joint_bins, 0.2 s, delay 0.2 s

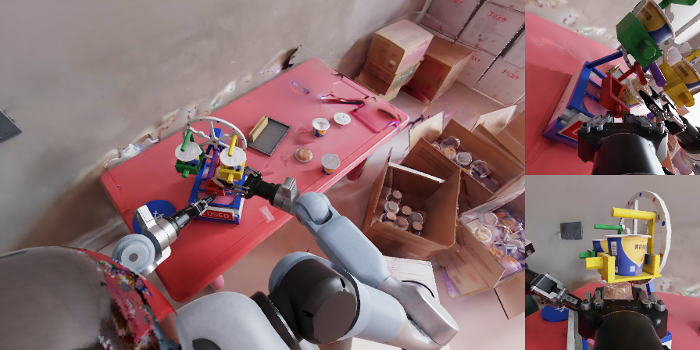R joints -96 56 54 117 38 0 -27, 440 -293 154, 90 44 -8, 44 -90 0, 54. L joints 19 -66 37 -105 -99 21 -24, 421 -230 102, 31 -86 -40, -49 -50 71, 16. Camera -22 -100 883, 44 -33 -83, -59 -81 0

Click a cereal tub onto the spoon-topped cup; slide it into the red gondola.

130 128 126 128 127 127 130 34 128 128 128 128 128 128 128 0
